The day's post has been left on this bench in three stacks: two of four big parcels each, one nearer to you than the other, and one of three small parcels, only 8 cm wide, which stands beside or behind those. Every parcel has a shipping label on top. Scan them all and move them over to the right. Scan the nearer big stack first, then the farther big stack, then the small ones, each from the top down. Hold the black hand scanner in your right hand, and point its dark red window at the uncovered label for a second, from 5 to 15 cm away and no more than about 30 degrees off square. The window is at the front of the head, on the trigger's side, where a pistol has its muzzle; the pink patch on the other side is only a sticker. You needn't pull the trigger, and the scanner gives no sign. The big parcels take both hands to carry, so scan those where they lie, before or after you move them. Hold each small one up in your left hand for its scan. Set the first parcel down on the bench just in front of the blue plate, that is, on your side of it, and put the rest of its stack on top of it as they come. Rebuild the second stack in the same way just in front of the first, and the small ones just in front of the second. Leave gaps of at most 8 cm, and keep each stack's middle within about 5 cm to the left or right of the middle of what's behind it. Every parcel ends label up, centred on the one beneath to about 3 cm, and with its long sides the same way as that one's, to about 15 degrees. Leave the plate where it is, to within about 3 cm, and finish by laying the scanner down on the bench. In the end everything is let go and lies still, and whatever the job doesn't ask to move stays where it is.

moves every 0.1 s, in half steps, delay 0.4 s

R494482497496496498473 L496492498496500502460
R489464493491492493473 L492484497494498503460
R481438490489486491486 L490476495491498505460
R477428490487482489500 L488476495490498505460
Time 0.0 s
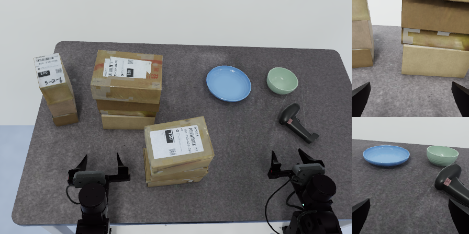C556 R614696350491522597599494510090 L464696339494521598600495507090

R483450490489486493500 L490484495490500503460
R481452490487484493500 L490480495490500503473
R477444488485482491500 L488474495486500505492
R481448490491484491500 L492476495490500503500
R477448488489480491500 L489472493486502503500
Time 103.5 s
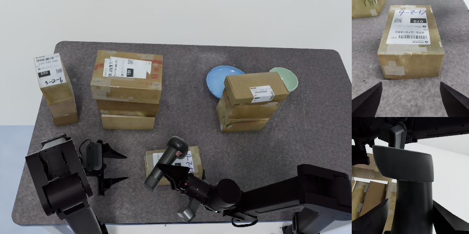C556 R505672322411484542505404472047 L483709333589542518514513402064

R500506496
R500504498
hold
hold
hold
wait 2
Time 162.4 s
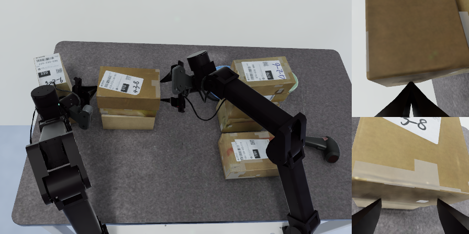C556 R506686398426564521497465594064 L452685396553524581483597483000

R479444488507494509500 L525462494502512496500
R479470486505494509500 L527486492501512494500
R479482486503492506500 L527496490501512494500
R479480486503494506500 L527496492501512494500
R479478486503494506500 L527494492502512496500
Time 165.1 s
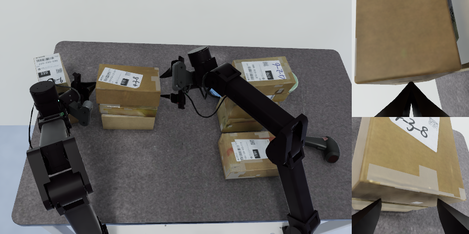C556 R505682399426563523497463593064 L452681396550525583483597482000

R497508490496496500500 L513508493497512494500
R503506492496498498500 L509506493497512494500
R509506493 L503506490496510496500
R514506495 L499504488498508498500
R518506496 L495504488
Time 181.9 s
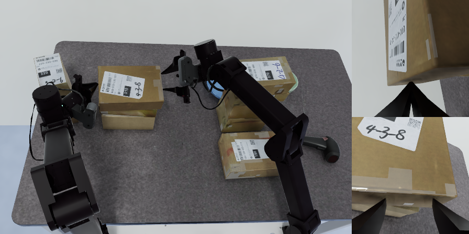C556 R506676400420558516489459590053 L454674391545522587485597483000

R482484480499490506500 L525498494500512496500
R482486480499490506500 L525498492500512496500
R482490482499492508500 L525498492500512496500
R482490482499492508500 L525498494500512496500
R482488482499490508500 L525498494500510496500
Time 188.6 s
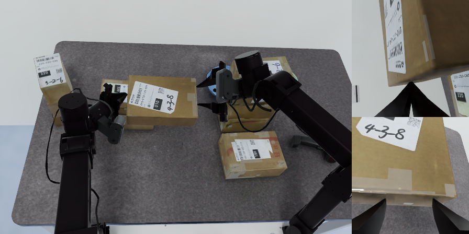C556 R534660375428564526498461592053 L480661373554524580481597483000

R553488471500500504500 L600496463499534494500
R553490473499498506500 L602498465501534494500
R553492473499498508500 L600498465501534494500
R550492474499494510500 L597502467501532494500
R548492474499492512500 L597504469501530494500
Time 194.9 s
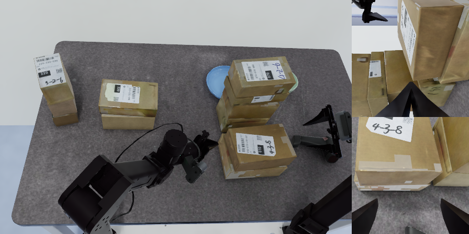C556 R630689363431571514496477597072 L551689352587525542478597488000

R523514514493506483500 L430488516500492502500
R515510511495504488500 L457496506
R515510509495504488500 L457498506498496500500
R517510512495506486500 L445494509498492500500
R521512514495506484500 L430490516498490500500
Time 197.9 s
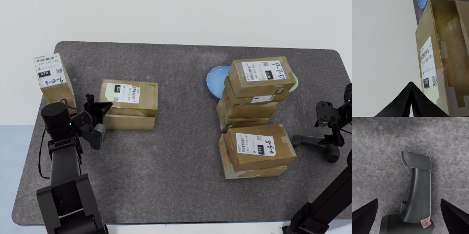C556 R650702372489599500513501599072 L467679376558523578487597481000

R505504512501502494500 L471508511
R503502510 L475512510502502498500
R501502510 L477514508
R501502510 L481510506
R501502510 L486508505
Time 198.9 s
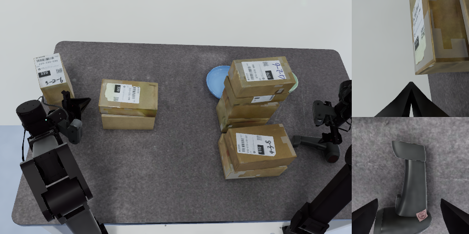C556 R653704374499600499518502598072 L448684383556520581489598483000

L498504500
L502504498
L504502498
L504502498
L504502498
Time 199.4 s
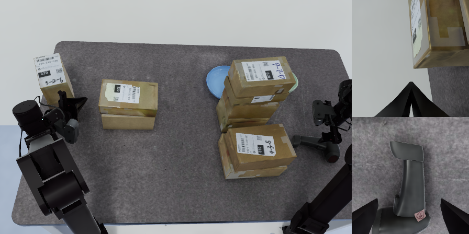C556 R653704375499600499518501598072 L445686384555519581489598484000

L504502498
hold
hold
R502520504
R505538507502502500500
R505556507
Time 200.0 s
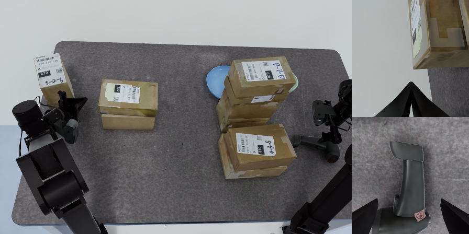C556 R653704375499600499518501598072 L445686384556519581489598484000

R503556506500504500500
R504550504
R504530502
R502524500
R502526498
R500528496
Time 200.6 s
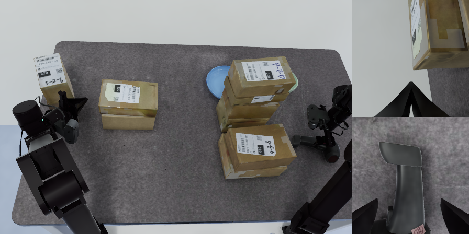C556 R653713376499600499519501598072 L446686384556519580489598484000

R502522498
R502518498
R500518498
R500520496
R500518496
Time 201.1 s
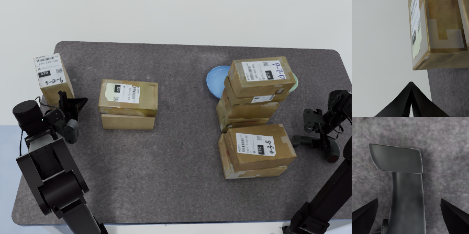C556 R653720377500600499520501598072 L446686384556519580490598484000

R500514496
R500508498
R500504496
R500502496
R500502496
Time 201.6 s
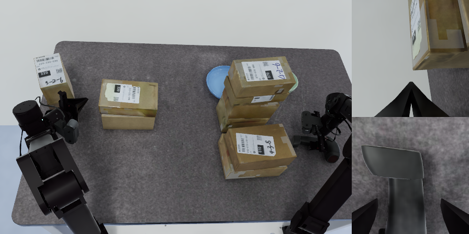C556 R653724377500600500520500598072 L446686384556519580490598484000

R500502496
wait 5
R500500500500500500460
R500500500500500500460
R500500500500500500460
R500500500500500500460
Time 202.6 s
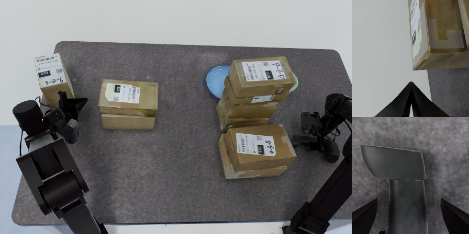C556 R654724376500600499520501598072 L446686384556519580490598484000

R500500500500500500460
R500500500500500500460
R500474500
R500448500
R498408500504500496490
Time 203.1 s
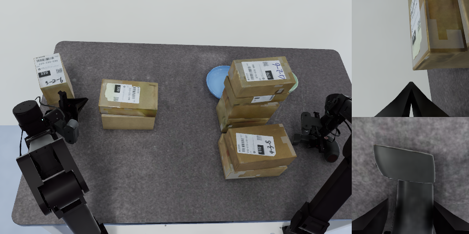C556 R654724376500600499520501598047 L446686384556519580490598484000

R494384499509498495490
R480376498517496489490
R466380495524492484490
R458390494528490480490
R456400494530490479490
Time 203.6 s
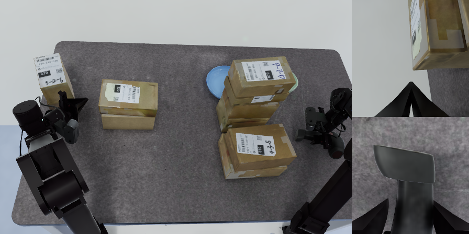C556 R653713377500600501520499598047 L446686384556519580490598484000

R454416496534488479490
R454424498536486479490
R452430502538486479490
R452434502540486479490
R450438502542486482490
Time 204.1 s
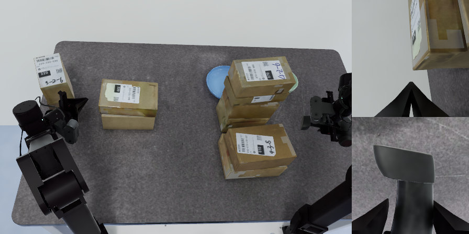C556 R643687375510597522510477597047 L446686384556519580490598484000

R449440504542486484490
R446444503543486486490
R446446501545484488490
R444448501545484490490
R444448501547484492490
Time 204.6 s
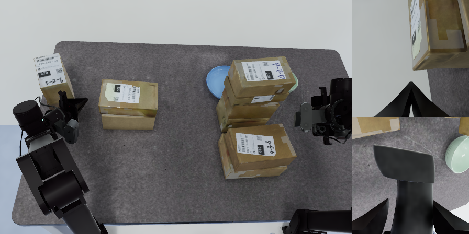C556 R629674372517585550492451587047 L446686384556519580490598484000

R440450501547484494490
R438448498547484496490
R436448498548484500490
R434450496548484504490
R432452494547484508490
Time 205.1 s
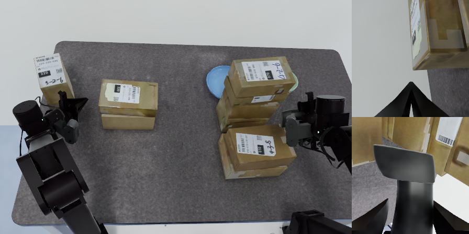C556 R614666369511566574475430566047 L446686384556519580490598484000

R432452492547484510490
R460456496535492509490
R460456496533494511490
R447458491537492513490
R435460486539488518490
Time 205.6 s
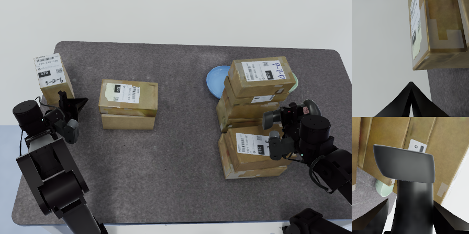C556 R598662366497544590466415541047 L446686384556519580490598484000

R439456486538490521490
R445456487534494523490
R449458487530494523490
R473462492522500518490
R479464492520500518490
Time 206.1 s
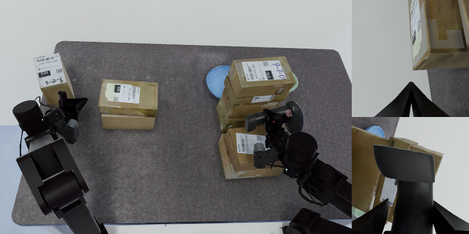C556 R583661362483524595467407518047 L446686384556519580490598484000

R479468492518502518490
R477470492517500518490
R489468493515502515490
R493470493513502515490
R492472495511502513490
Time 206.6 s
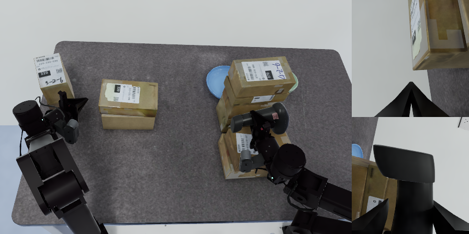C556 R571659359474508596475403501047 L446686384556519580490598484000

R490474495511502513490
R492474495509502513490
R493474493509502515490
R493474493509502515490
R496474496509502513490
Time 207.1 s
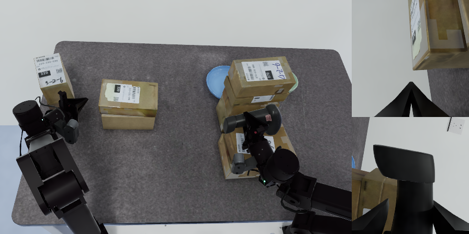C556 R565658357472500596479402494047 L446686384556519580490598484000

R504474498507502511490
R506476499507504511490
R506478499505504509490
R506478499505502509490
R508478499505502509490
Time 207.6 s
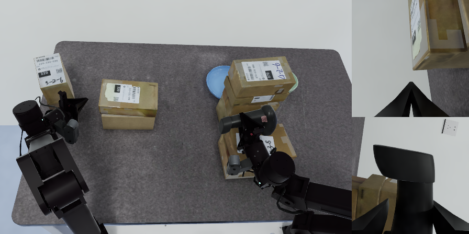C556 R562658356471497596482402492047 L446686384556519580490598484000

R506482499505502509490
R504488500
R502494500
hold
hold
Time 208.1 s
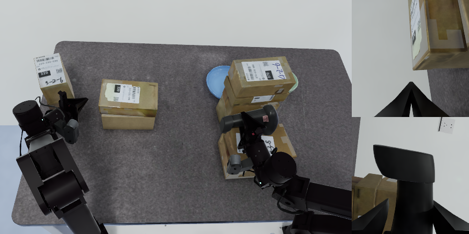C556 R563656356471495596485402490047 L446686384556519580490598484000

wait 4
R473500506500494500490
R447498513500486500490
R426496515502480502490
R420492515503478506490
R422492515501480506490
R449490509501486506490
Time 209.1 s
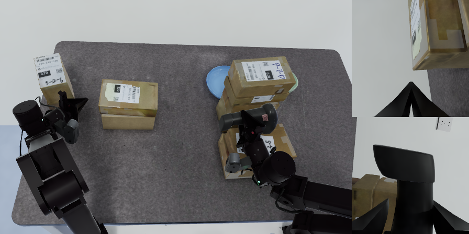C556 R561656357471494595486402489047 L446686384556519580490598484000

R447492509502486504490
R434494514502484504490
R420494515502478504490
R445494509502484504490
R447496509502484504490
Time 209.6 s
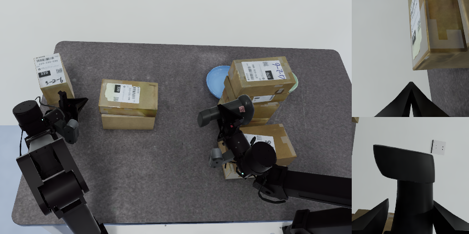C556 R546655360459492591489402487047 L446686384556519580490598484000

R436494516501484506490
R422496517502480504490
R445496509500486504490
R447496509500486504490
R434498514500484504490
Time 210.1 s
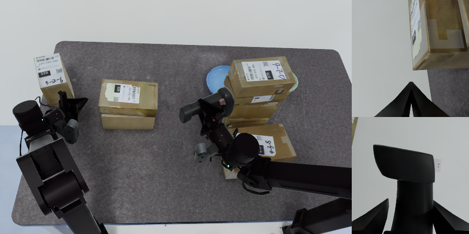C556 R530655364448491585492402484047 L446686384556519580490598484000

R420502515502480502490
R447502511500484502490
R449500511500486502490
R436498516500484502490
R422504515500480502490
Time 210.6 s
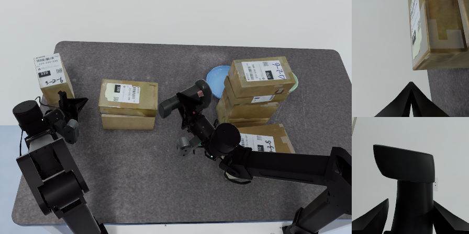C556 R517654367439489579496402483047 L446686384556519580490598484000

R445508509498484500490
R447506511498486500490
R434502516500484502490
R430506516500482500490
R428510514498482498490
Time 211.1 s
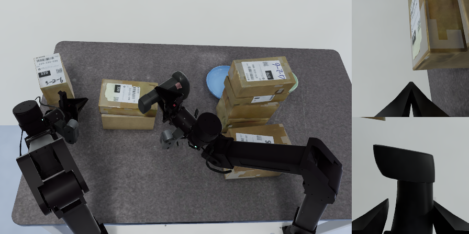C556 R500653371429486569501402481047 L446686384556519580490598484000

R426508515498482500490
R441510513498484500490
R441512513498484500490
R438508517498484500490
R453510512498486498490
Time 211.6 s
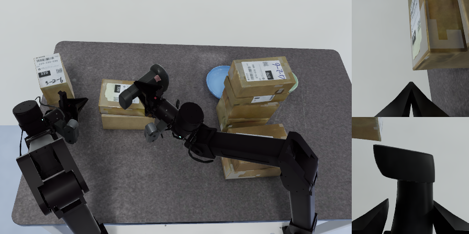C556 R486653374422485561504402480047 L446686384556519580490598484000

R459514508498488498490
R461512511498490498490
R463514509498490498490
R471514507496492498490
R477514508496494498490
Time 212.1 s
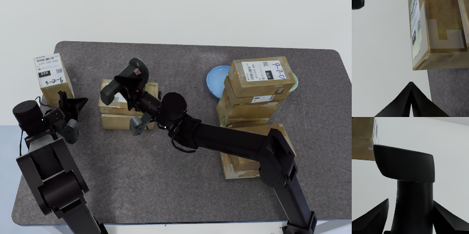C556 R472652377416483551507402480047 L446686384556519580490598484000

R479512506
R481514506498496498490
R482514504498494498490
R482514504498494498490
R481514506
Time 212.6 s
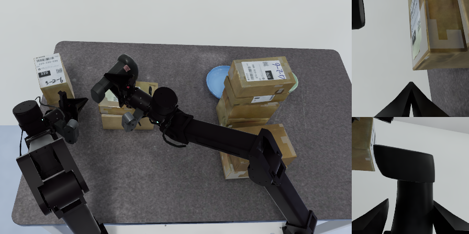C556 R465652379413483546509402480047 L446686384556519580490598484000

R487514507496496500490
R494516503
R496514502
R498512504
R498512504
